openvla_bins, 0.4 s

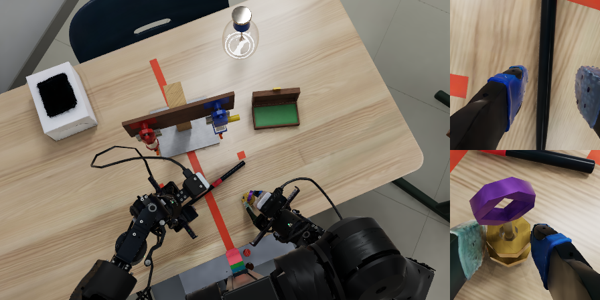R 61 117 1069, -64 -40 66, 64 -75 16, 25. L -92 124 1049, 26 1 96, 62 77 -18, 29. Camera 1105, 0 -23 -97

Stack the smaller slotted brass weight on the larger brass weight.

129 130 137 128 128 128 29 128 128 128 128 128 128 84
